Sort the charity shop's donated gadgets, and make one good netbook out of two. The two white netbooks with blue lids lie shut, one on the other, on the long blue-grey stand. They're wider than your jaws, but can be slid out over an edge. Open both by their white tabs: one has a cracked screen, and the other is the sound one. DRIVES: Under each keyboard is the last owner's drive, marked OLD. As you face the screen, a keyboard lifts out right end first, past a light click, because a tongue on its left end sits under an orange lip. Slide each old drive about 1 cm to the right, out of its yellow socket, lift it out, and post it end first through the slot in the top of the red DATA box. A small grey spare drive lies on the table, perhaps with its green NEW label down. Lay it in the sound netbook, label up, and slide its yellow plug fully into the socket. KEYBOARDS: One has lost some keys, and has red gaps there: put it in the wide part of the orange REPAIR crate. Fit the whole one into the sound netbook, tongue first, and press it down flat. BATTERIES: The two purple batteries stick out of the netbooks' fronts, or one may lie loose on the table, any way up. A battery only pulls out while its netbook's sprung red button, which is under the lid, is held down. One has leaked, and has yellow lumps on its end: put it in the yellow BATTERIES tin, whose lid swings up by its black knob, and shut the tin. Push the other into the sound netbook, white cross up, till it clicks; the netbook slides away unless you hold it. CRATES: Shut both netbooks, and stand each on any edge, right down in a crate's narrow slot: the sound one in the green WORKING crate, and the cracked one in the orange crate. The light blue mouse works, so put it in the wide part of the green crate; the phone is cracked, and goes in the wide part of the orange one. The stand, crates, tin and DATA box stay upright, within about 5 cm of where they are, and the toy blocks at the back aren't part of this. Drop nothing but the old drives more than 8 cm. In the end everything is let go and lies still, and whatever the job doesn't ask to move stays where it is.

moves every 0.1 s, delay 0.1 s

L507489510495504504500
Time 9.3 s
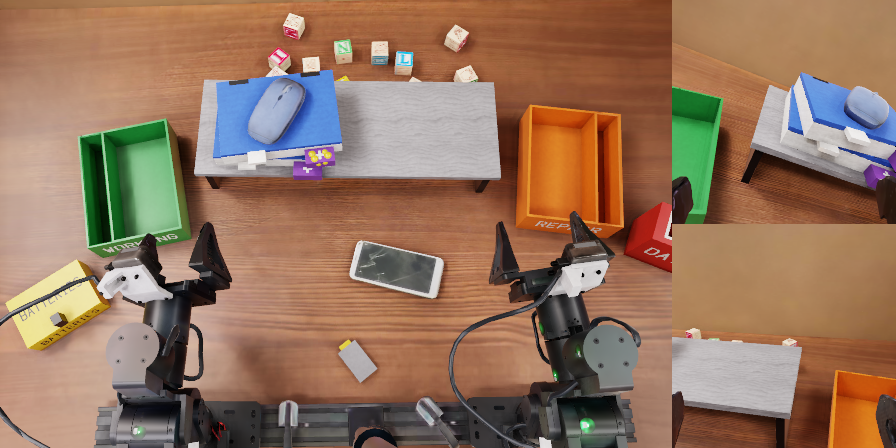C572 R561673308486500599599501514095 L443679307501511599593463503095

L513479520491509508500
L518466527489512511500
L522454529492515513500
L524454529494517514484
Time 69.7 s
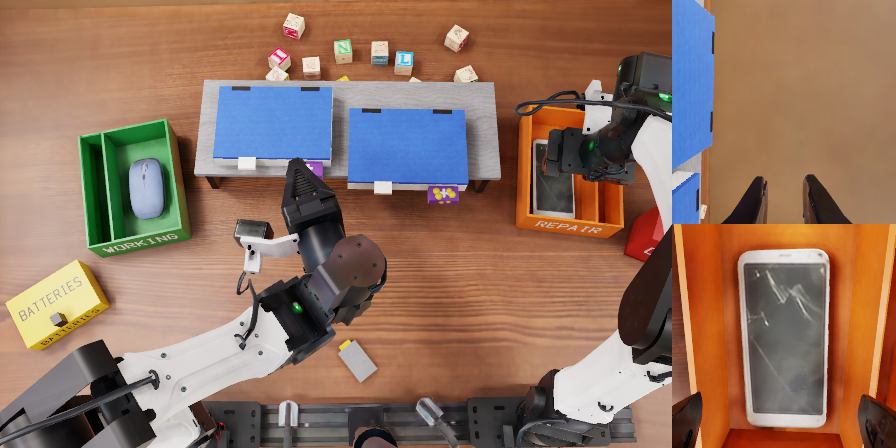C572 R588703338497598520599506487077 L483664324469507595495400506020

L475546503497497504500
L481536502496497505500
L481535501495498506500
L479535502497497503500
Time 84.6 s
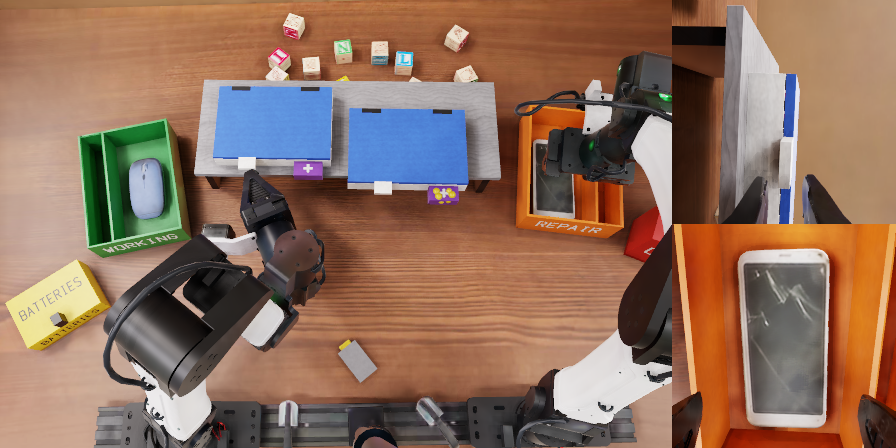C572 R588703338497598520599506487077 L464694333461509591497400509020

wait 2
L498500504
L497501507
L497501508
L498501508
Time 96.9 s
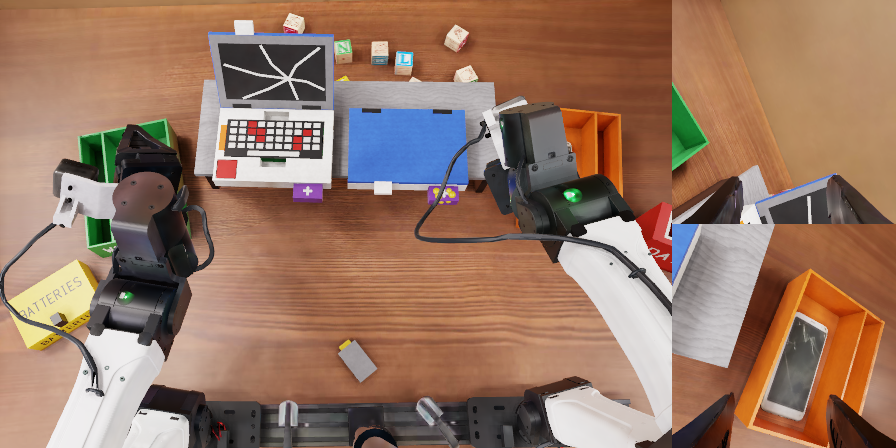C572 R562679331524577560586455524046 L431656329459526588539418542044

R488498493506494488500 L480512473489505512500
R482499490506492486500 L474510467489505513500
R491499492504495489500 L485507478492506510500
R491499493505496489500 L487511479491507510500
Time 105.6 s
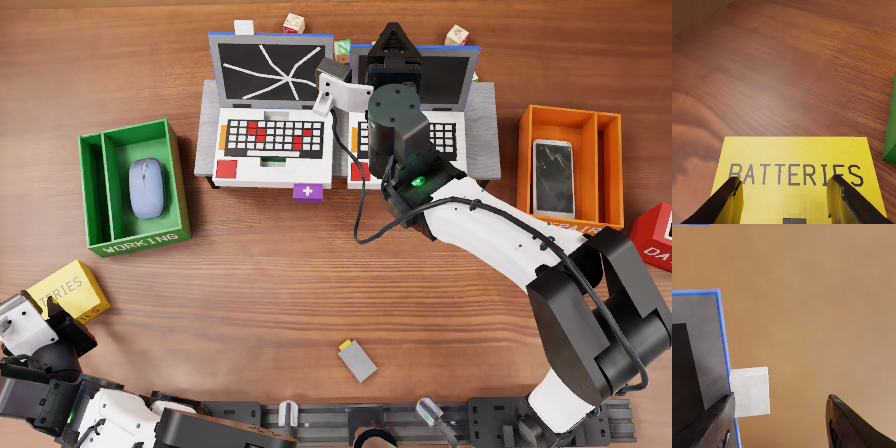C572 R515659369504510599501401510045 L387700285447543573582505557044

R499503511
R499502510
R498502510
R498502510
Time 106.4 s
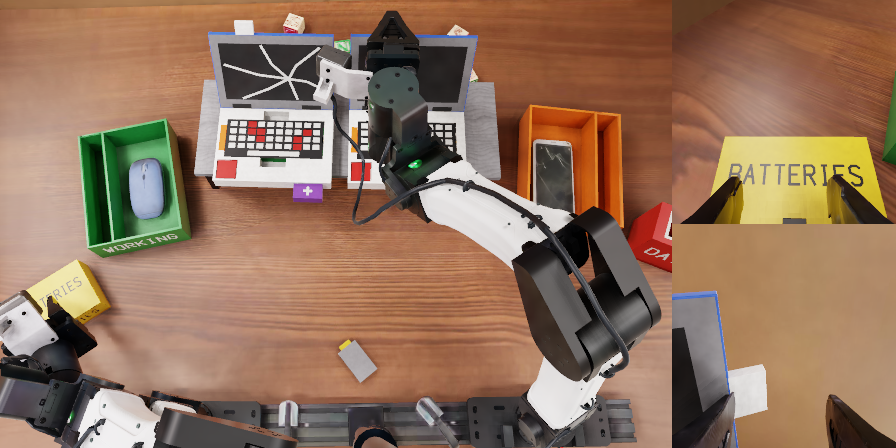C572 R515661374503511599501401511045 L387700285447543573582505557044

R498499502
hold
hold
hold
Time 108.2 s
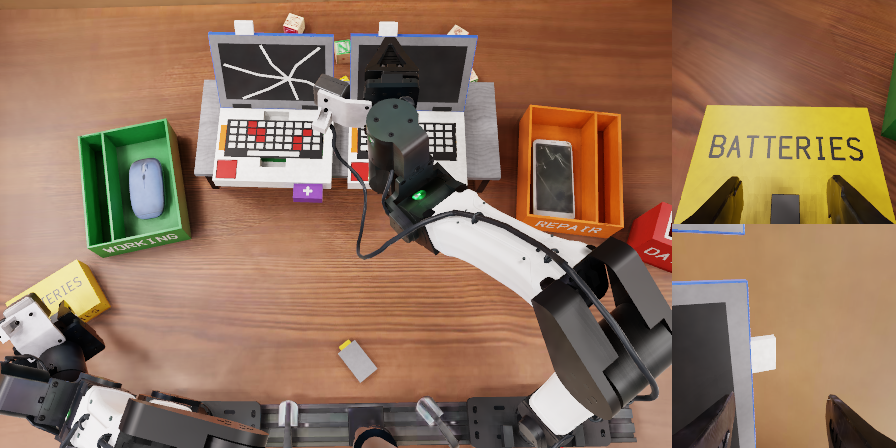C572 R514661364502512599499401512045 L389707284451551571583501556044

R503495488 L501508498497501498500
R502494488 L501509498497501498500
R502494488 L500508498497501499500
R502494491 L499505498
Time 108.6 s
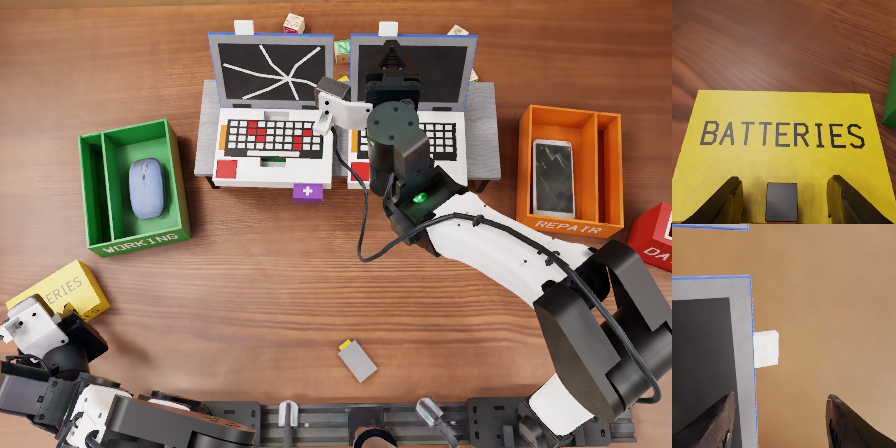C572 R515661362503512599499401512045 L390710284453554570583499556044

R502496495 L499501499
R501500498
hold
L499501498
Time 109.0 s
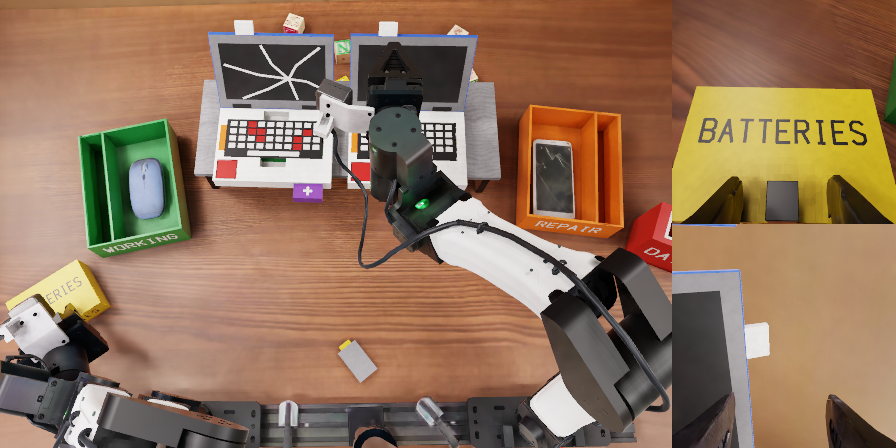C572 R515659361503511599500401511045 L390711284454555570583499556044

L499501498
hold
L500500499499500500495
L500500499499500500495
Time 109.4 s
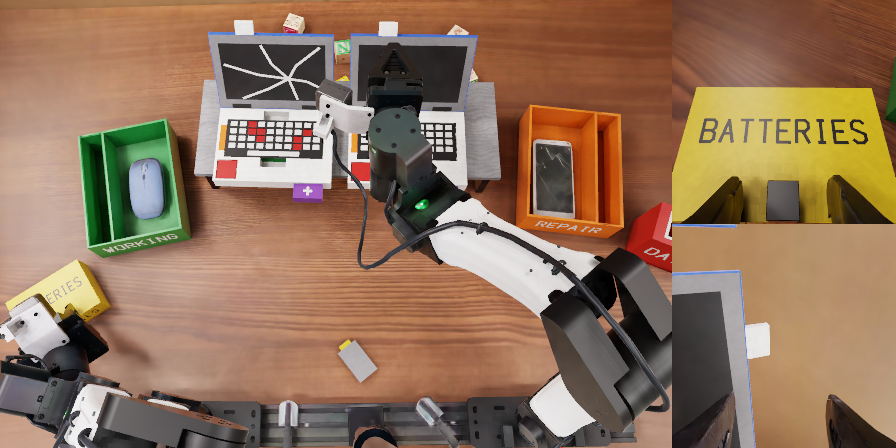C572 R515659361503511599501401511045 L390711283453555569583501555044

L500500500500500499494
L499500500500499499494
L500500500500499499494
L500500500500499499494
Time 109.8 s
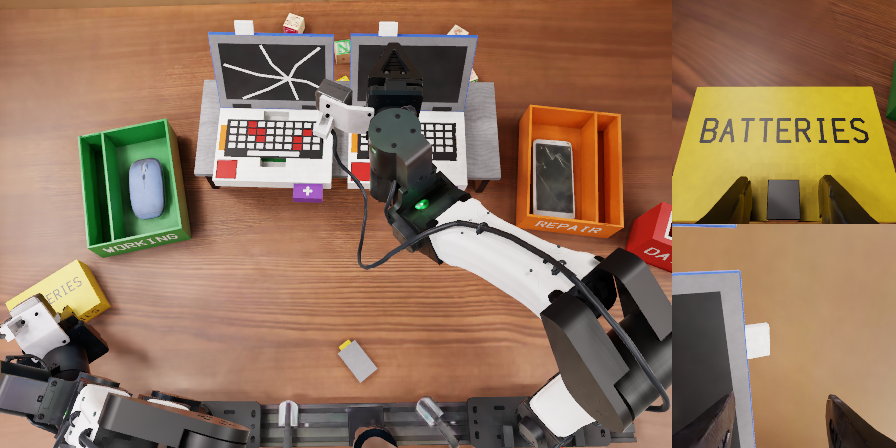C572 R515659361503511599501401511045 L390711283453555569583502555035

L500500500500500499494
L500500500500500499494
L500500501501500500494
L500500501501500500494
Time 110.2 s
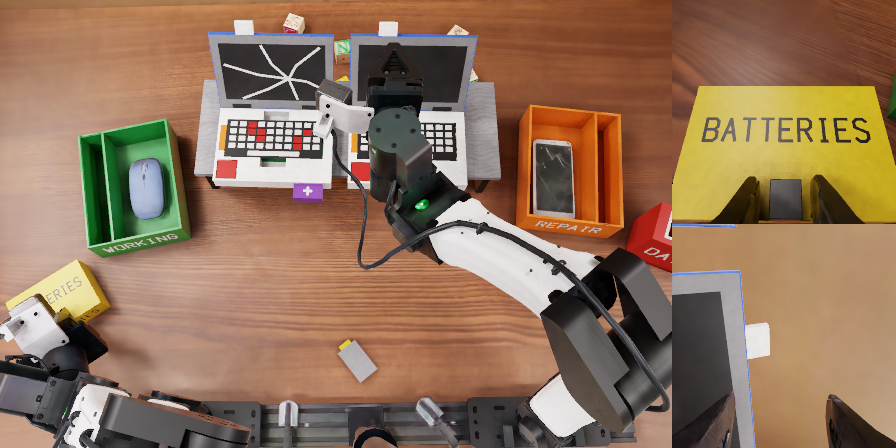C572 R515659361503511599501401511045 L390711283453556569583501555026

L501500501501500500494
L501500500500500500494
L501500500500500500494
L500500500500500500494
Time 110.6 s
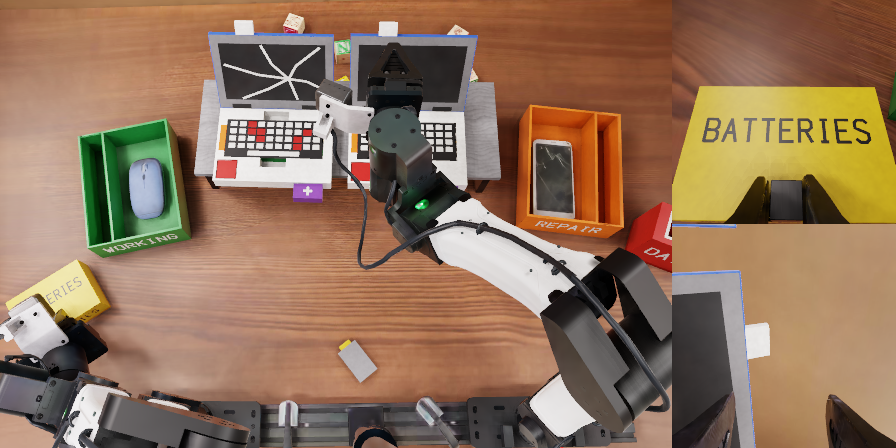C572 R515659361503511599501401511045 L390711283453555569583501556017

L500500500500500500494
L500500500500500500495
L500500500500500500495
L501500500500500500495
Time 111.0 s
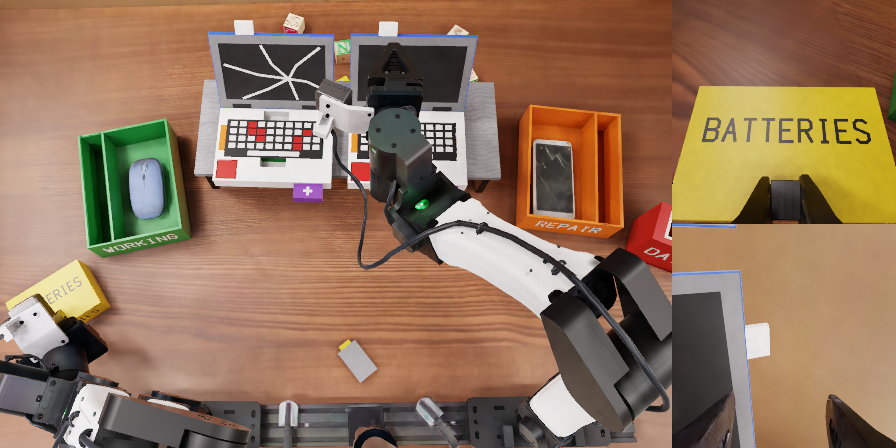C572 R515659361503511599501401511045 L390711283453555569583501556014

L499496501493500496507
L498491501487499491500
L494486502482499491500
L491483502481498492500
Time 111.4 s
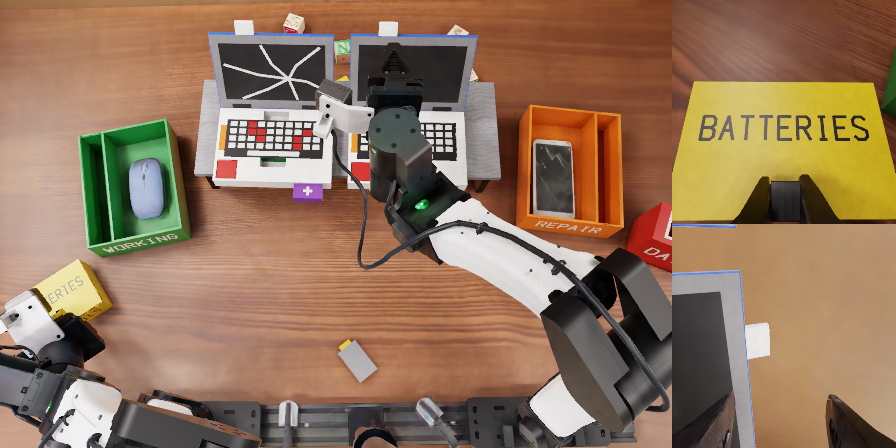C572 R515659361503511599501401511045 L390710284459565564583499555014

L490483503480498491500
L488484504480498491500
L487485505480498491500
L487485506480498491500
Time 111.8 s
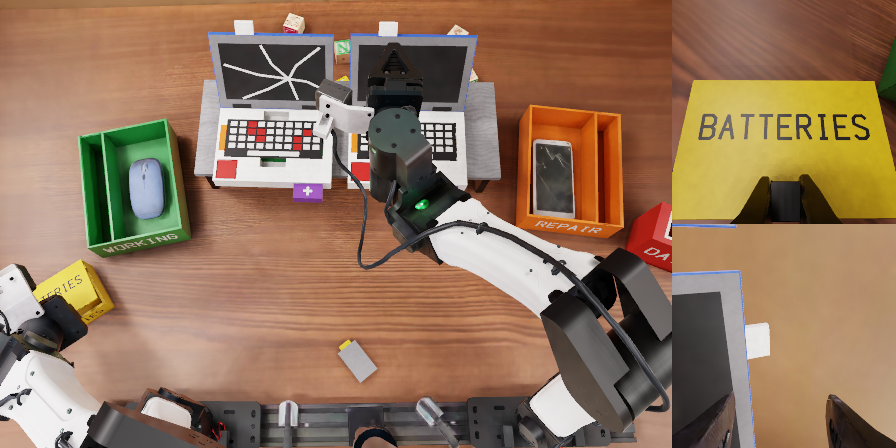C572 R515659361503511599501401511045 L390705285471584547584498554014

L486486507480497491500
L485486508480497492500
L484487509481498492500
L484488509481498492500
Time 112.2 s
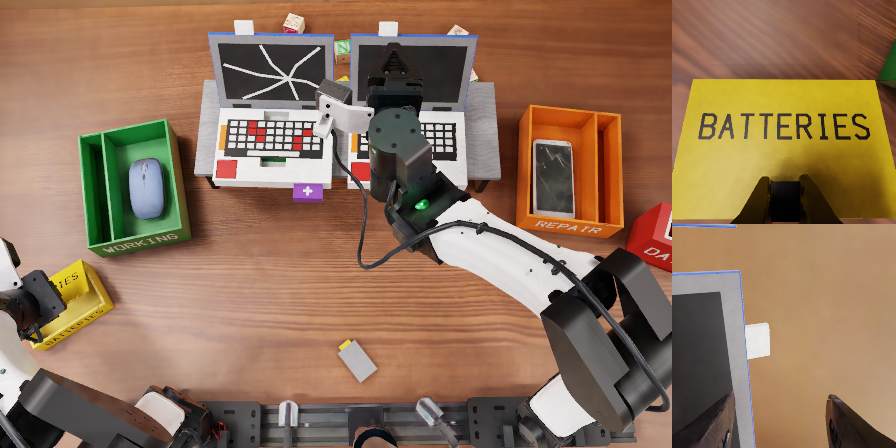C572 R515659361503511599501401511045 L389702287486596525584498554014

L483489510481498492500
L482489512481498492500
L482491512482498493500
L483493511485498495500
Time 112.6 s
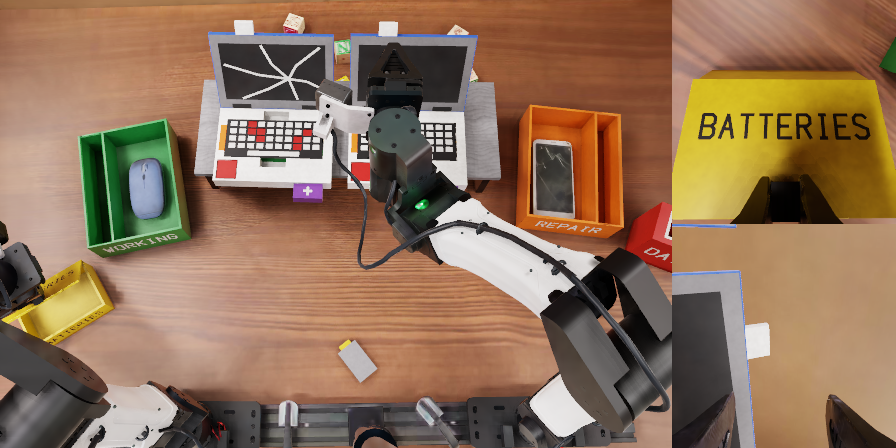C572 R515659361503511599501401511045 L386699290501600503584498554014

L484494510487498497500
L485495510489498497500
L486496510490499497500
L486496509490499498500
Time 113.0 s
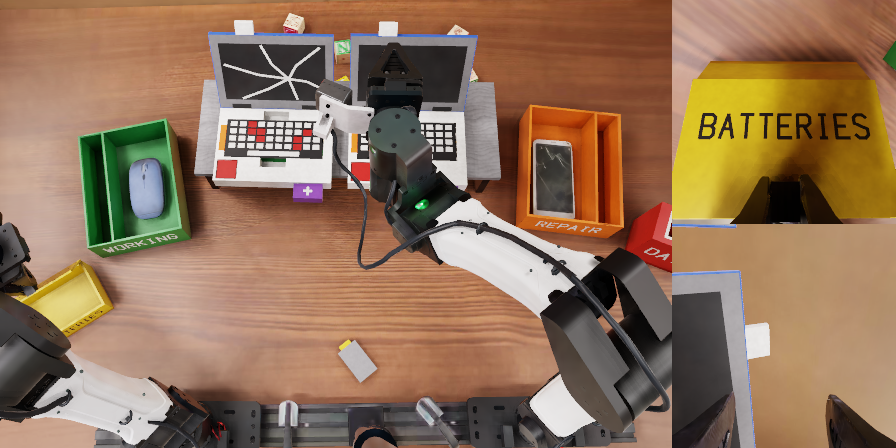C572 R515659361503511599501401511045 L384697292511598487583498555014

L487496509491500498500
L488497507495500501500
L490498505498500503500
L491498504499500504500
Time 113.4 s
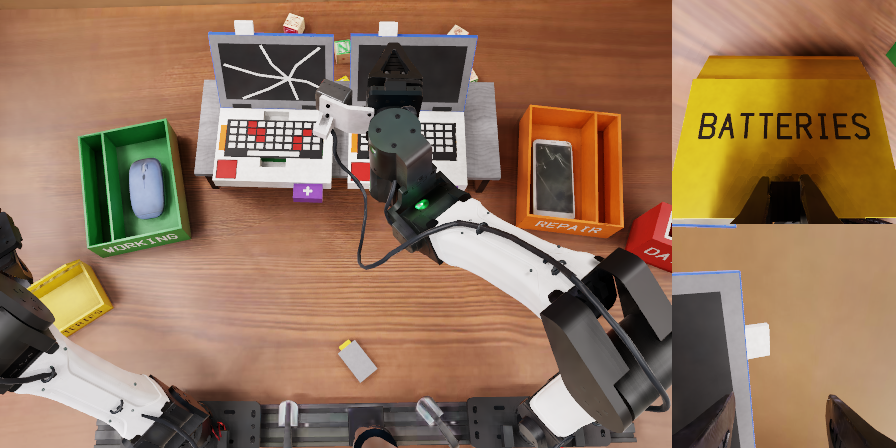C572 R515659361503511599501401511045 L383697294517596478583498556014

L491498504500500504500
L491498504500500504500
L491498504500501504500
L492498503500501503500
L494498502
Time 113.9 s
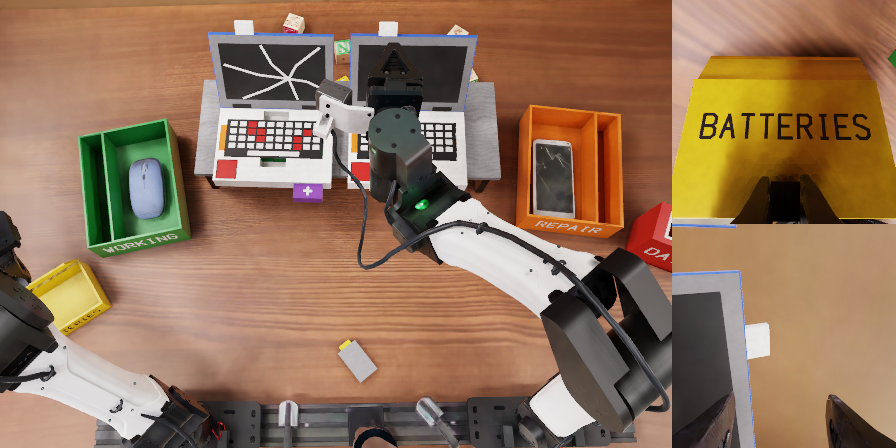C572 R515659361503511599501401511045 L382697294516596478583499556014

L496498502
L498499501
L499499501
hold
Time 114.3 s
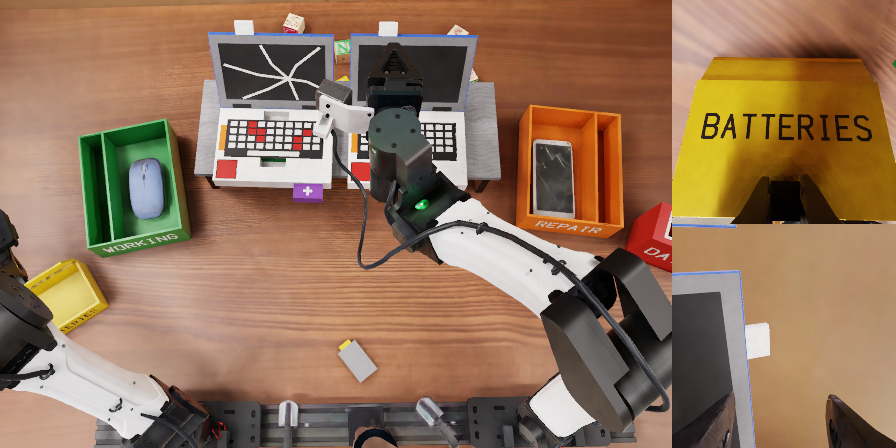C572 R515659361503511599501401511045 L381697295515596477583500556014

hold
L499499500500500501522
L499499500500500501522
L502500500500500500511
L503500500
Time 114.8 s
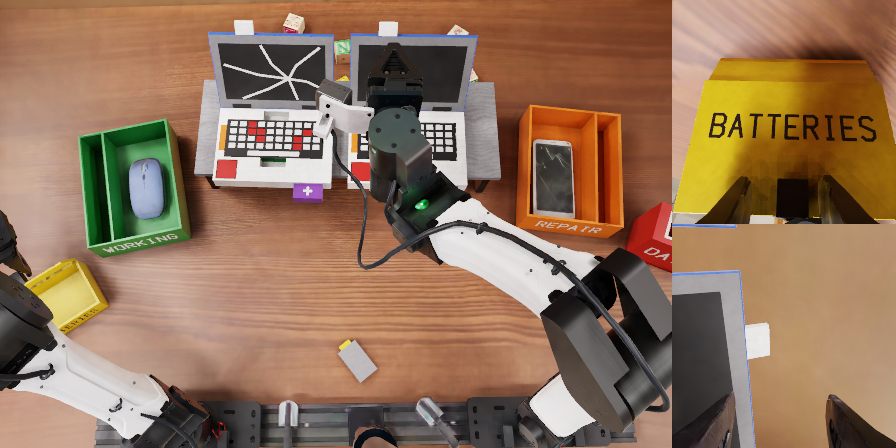C572 R515659361503511599501401511045 L380696295513596477583502556036

L503500500
L503500500
R504503492498503507500 L502486501503499502500
R509506484497505514500 L502471503505499504500
R513507478496507519500 L513464507508501506500
R516500478497509522500 L523461512510504507500
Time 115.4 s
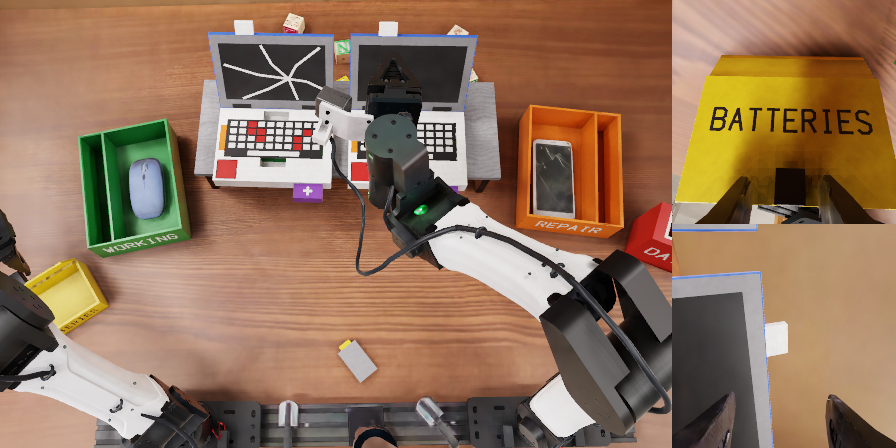C572 R515663358504515599505401515045 L381693295512597478583503555036

R515493482499509521500 L527469511508504505500
R515494484500509520500 L536482508505504500500
R515498484499509519500 L542494506503504497500
R515500483498509518500 L547496508502504496500
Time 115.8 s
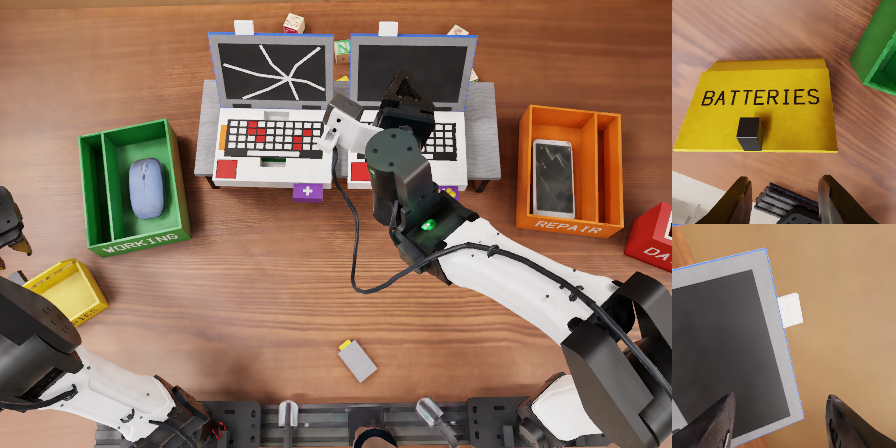C572 R518664352507520598523404518045 L388683300502599486587505550036

R512496487499507515500 L536496506503502497500
R511495487500507516500 L535495506504502497500
R512496486500508516500 L539495505503502497500
R513499484499508517500 L545494508504504497500
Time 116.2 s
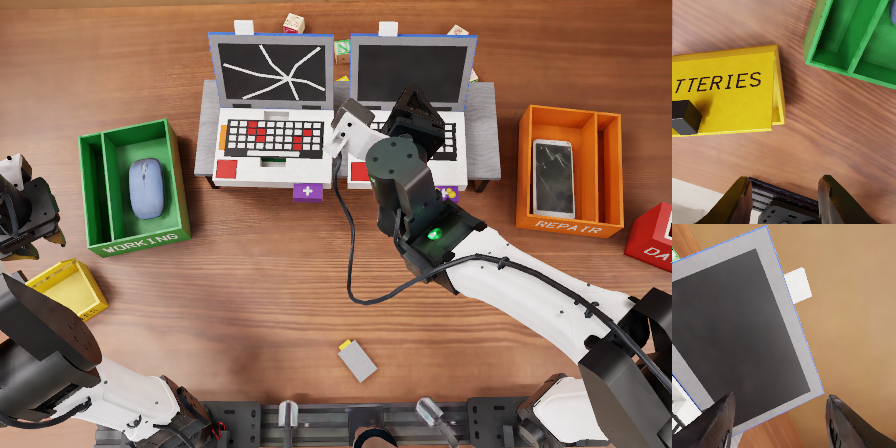C572 R520666348510524597536409519045 L400682303503599488590503544036

R511497488500507514500 L536495506503502497500
R511496489500507515500 L535496505503502497518
R511498488499508516500 L538498506503502497518
R512499486499508517500 L545498508503504497509
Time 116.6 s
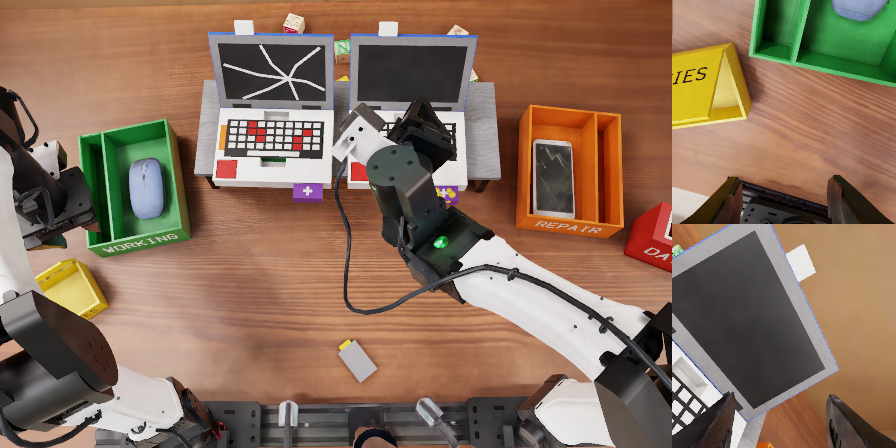C572 R522667345511529595548414520045 L412680306502600491592502539049

R510496489500507515500 L534498506503502497500
R511498488500507515525 L533499505503501497500
R511500486499508516525 L536500506503502497500
R512502484499508517512 L544500508504503497500
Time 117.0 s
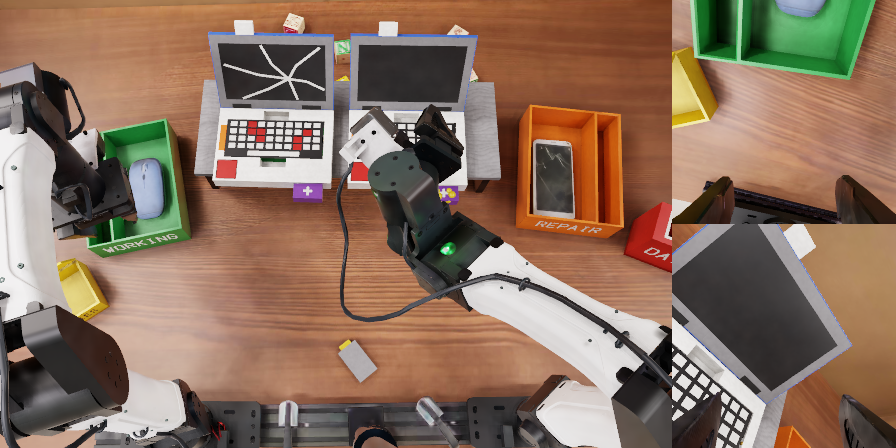C572 R524669341512533594559422520064 L423679310502600494594500533053

R510498488500507514500 L534500505503502497500
R511500487500507514500 L533501504502501497500
R512503485499508515500 L535502505502502497500
R513506483498508517500 L542502507503503497500
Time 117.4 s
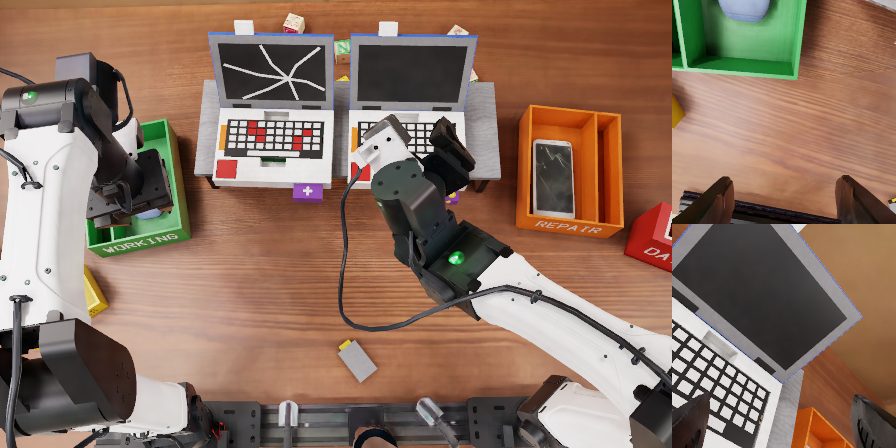C572 R527671337513537592569430519070 L435678314502600498596498527053

R510502488500507514500 L532502503502502497500
R509502489500507515500 L532502503501501497500
R509505487499506515500 L535502505501502498500
R510507485498507516500 L542502508502504498500
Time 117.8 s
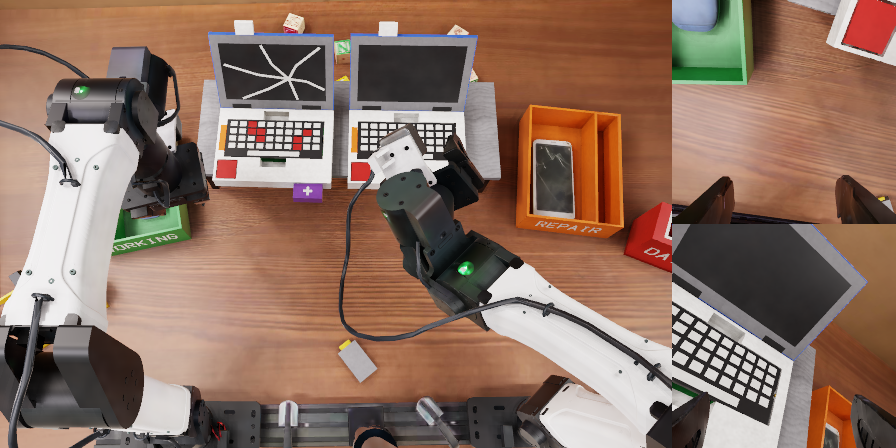C572 R530673333514541590578440515070 L446678316503600502598497521053

R507504489499505514500 L531502507502502498500
R505504490499505515500 L530502510502501498500
R507506488498505515500 L533503513502502498500
R508508486497506516500 L541503516502504499500
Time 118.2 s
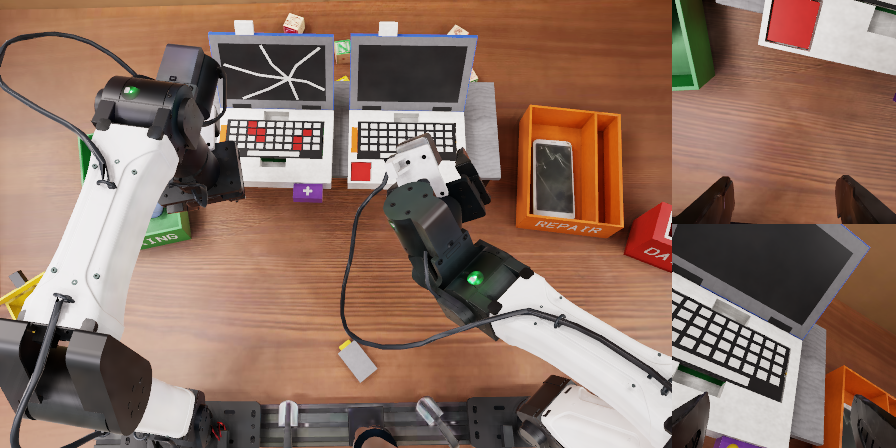C572 R532676329513545589586450513070 L458678318504600505599495515053

R506505489498505514500 L530504511
R506505491498506515500 L530504512501502499500
R507508490497506515500 L532505513502502499500
R508510489497507516500 L540506516503504499500
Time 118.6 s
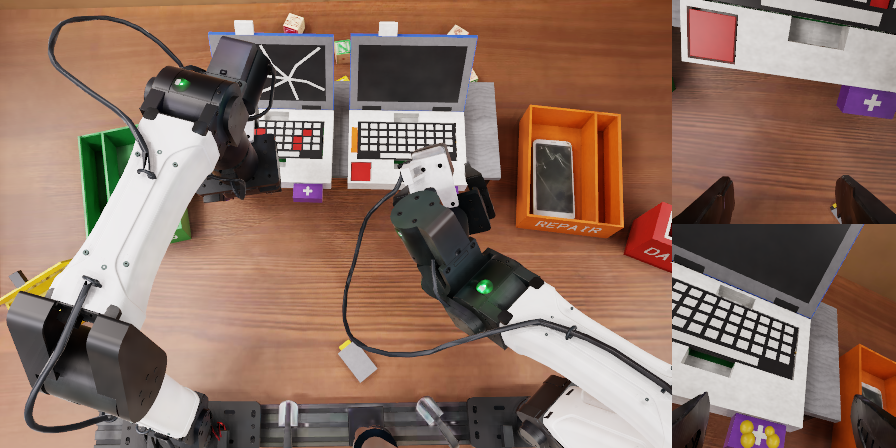C572 R533678326511549587592462510070 L469679322506600508599494510053

R507507492498506513500 L529506511
R507509494498506514500 L528507512501502501500
R507512495497506514500 L531508514502503501500
R508515495496507516500 L538510516503505501500
